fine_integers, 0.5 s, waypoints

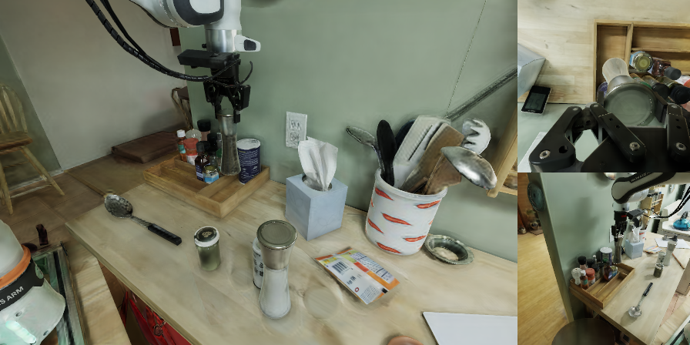R 553 35 259, -3 3 -100, -29 96 3, 62. Camera 178 -556 478, 55 67 -50, 77 -64 -2
55307,3539,25903,4596,-30841,-486,6249

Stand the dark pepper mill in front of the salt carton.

56122,3938,21888,4309,-31096,-52,2281
